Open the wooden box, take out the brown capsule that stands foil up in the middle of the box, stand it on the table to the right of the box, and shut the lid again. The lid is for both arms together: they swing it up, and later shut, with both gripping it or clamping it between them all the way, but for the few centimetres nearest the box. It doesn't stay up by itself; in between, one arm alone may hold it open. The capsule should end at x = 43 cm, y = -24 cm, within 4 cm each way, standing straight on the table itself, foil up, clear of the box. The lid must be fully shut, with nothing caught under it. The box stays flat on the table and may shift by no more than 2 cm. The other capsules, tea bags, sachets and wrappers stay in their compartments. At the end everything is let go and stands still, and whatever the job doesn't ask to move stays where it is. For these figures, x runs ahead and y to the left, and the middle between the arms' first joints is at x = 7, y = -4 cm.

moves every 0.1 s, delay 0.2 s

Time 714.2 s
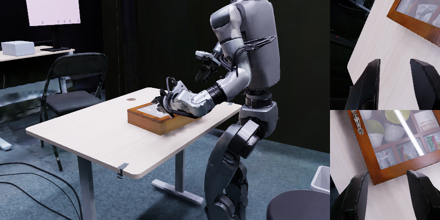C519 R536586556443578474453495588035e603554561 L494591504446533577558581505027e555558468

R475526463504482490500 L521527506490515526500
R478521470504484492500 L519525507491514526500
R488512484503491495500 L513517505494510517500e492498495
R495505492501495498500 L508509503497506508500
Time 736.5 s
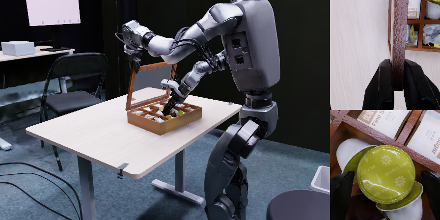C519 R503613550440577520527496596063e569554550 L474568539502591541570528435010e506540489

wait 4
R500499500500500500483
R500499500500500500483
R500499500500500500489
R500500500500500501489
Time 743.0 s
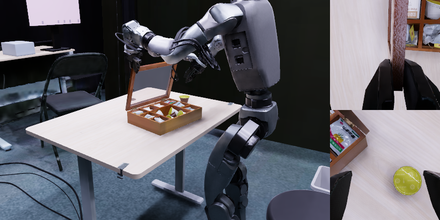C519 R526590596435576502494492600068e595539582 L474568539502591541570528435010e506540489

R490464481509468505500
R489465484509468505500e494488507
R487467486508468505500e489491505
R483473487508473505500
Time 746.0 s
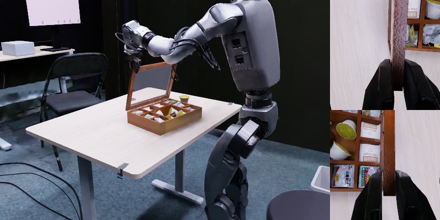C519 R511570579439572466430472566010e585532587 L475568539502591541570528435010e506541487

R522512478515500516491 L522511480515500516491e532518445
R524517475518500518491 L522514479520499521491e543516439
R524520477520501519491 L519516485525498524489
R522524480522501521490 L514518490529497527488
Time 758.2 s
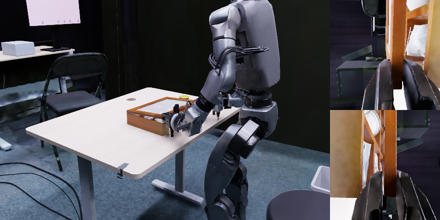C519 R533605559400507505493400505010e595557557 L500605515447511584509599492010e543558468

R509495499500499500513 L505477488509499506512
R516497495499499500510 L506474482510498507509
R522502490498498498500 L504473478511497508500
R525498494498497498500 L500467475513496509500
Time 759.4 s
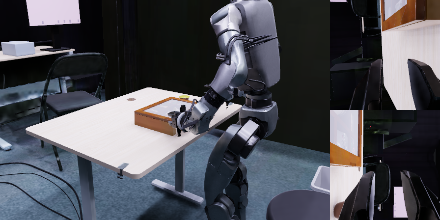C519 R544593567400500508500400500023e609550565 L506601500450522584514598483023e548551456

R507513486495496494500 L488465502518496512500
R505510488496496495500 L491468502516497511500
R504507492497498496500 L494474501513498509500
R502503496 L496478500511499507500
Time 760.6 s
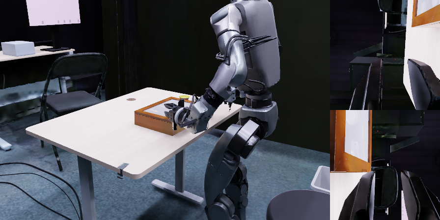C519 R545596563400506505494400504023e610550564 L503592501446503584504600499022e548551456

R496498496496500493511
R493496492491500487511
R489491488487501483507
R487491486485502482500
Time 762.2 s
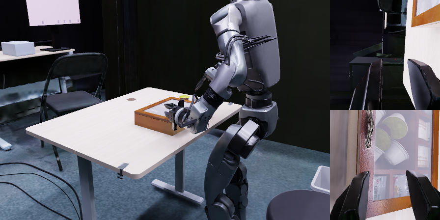C519 R536595548434574484430448549034e605548571 L503592501446503584504600499022e548551456

R490502489486502480500
R490503490486502480500
R490502489485502480500
R490502489485502480500
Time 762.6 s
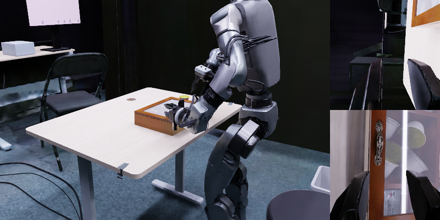C519 R532595544453584472421475556034e594551571 L503592501446503584504600499022e548551456

R493500493490502487500
R495499498495502495500
R496496500
R493494500
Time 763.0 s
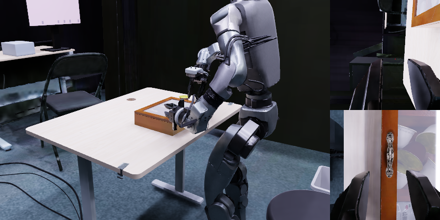C519 R531597540471587461419499559034e584551570 L503592501446503584504600499022e548551456

R494494499
R494495499
R494495499
R496496499
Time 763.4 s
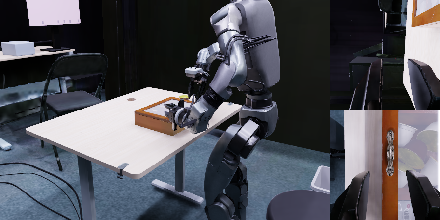C519 R531597540471587461420500560034e584551570 L503592501446503584504600499022e548551456

R497498500
hold
hold
hold
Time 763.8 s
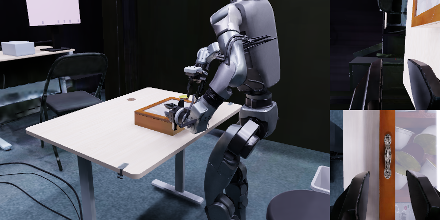C519 R530596540470587460420499560034e584551570 L503592501446503584504600499022e548551456

hold
R497510496500500499483
R493520492500499500483
R493526491501499500490
R495528492
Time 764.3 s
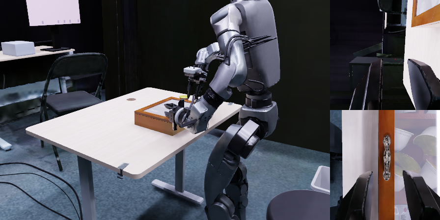C519 R529598539470586460420500560023e583551569 L503592501446503584504600499022e548551456

R498524494
R500521496
R502513498
R502507498
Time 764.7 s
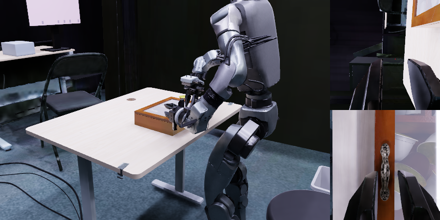C519 R526606537469587461420499560018e581553565 L503592501446503584504600499022e548551456

R503503498
R503502498
R503501498
R503501498
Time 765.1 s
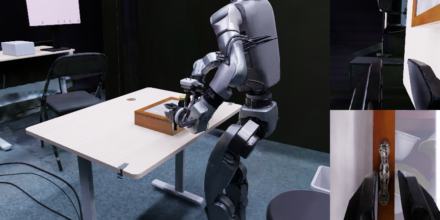C519 R526608537469587461420498560018e580553565 L503592501446503584504600499022e548551456

R502501498
hold
hold
hold
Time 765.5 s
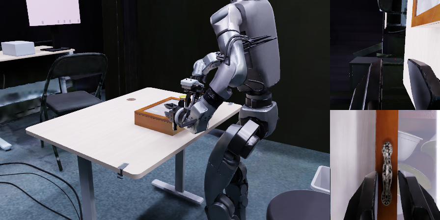C519 R526608537470587461419499559018e581553564 L503592501446503584504600499022e548551456

R501500500500500499483
R501500500500500499483
R500501501500500500494
R500500501500500500494
R500500501500500500494
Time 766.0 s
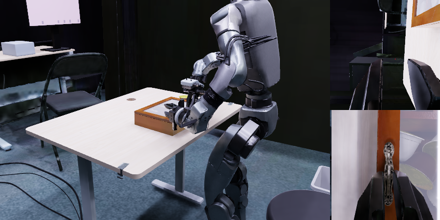C519 R527608536470587460419499559007e580554564 L503592501446503584504600499022e548551456

R498500500500501500494
R496500500500502500494
R492501499500504500494
R488500499500505500494
R485500499500506500494
R485500500500507500494
R485500501501507501494
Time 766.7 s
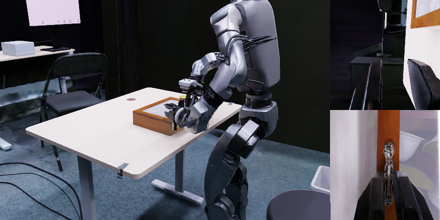C519 R524608535470587461421500562007e579554563 L503592501446503584504600499022e548551456

R487500501501506501494
R489500502501505500494
R491500503501504500494
R494500503501503500494
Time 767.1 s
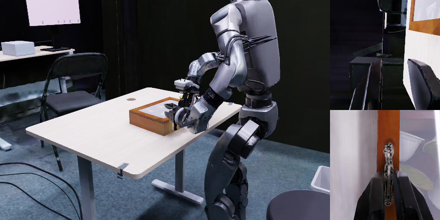C519 R520608534467587462425500566007e576554560 L503592501446503584504600499022e548551456

R496500503
R497500504
R498500504
R498500503
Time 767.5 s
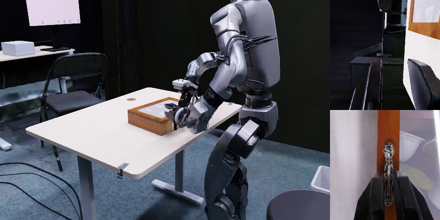C519 R519608534467587463426501568007e574554559 L503592501446503584504600499022e548551456

R498500503
R498500503
R498500503
R499500503
R499500502
hold
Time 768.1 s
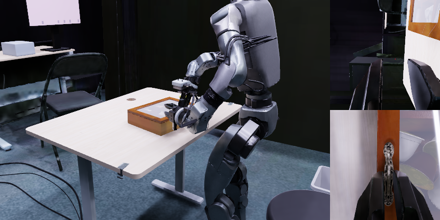C519 R519608534466587463427501568007e574554559 L503592501446503584504600499022e548551456

hold
R500500501501500501524
R500500501501500501524
R500500499500499500518
R503500496
R503500495
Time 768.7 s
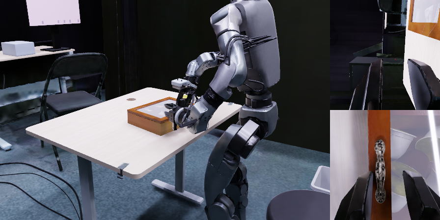C519 R517608536464587466428498570028e574554560 L503592501446503584504600499022e548551456

R502500495
R501500496
R503491498
R504483501
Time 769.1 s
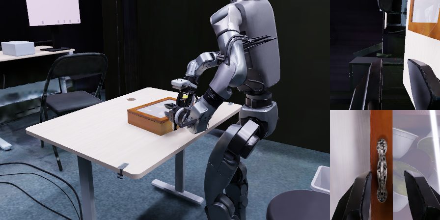C519 R518608536465587465428499569030e574554560 L503592501446503584504600499022e548551456

R509469508
R513461515
R514458517
R512459515
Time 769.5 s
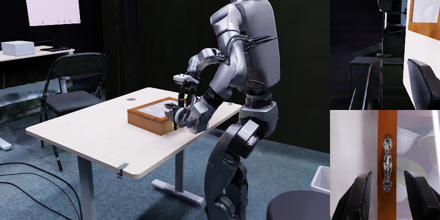C519 R521602537467587464427500568030e576553563 L503592501446503584504600499022e548551456

R506473510
R501486505
R498495502
R497497503
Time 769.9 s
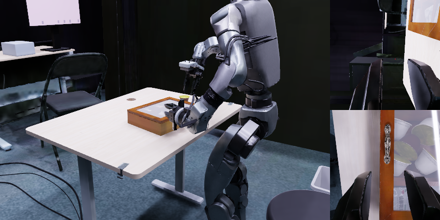C519 R526591541467587464427501568030e579550569 L503592501446503584504600499022e548551456

R496497504
R497498503
R498499502
hold
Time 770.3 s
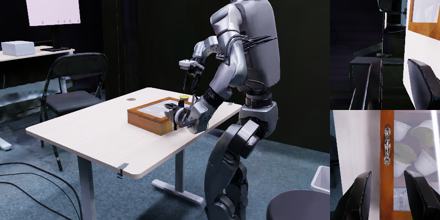C519 R525590541466587464427500568030e579550569 L503592501446503584504600499022e548551456

hold
hold
hold
hold
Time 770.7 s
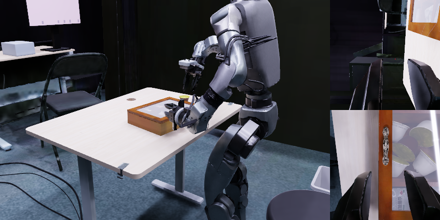C519 R525590542466587464427500568030e579550569 L503592501446503584504600499022e548551456

hold
hold
hold
hold
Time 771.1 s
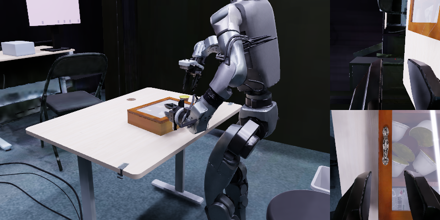C519 R525590542466587464427500569030e579550569 L503592501446503584504600499022e548551456

hold
hold
hold
hold
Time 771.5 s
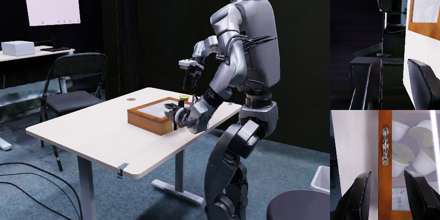C519 R525590542466587464427500569030e579550569 L503592501446503584504600499022e548551456

done
